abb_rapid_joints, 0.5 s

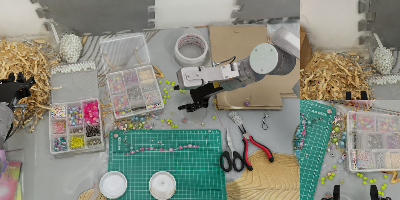R joints 57 39 -71 -85 18 16 53, 453 -43 90, 9 64 -76, 97 11 21, 45. L joints 9 53 -3 -115 -65 37 23, 506 353 162, 87 -1 -50, -1 -100 -1, 13. Camera 114 73 859, 40 -4 -92, -10 -100 0
T_ROB_R: MoveAbsJ [56.8,39.1,-71.3,-85.2,17.7,15.6,52.7], vmax, fine, tool0;
T_ROB_R: g_MoveTo 45.5;
T_ROB_L: MoveAbsJ [8.8,52.6,-2.7,-114.9,-64.9,37.0,23.4], vmax, fine, tool0;
T_ROB_L: g_MoveTo 13.1;

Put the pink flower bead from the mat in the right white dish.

T_ROB_R: MoveAbsJ [59.0,40.4,-69.4,-96.4,20.5,43.9,57.1], vmax, fine, tool0;
T_ROB_R: g_MoveTo 46.3;
T_ROB_L: g_MoveTo 13.8;
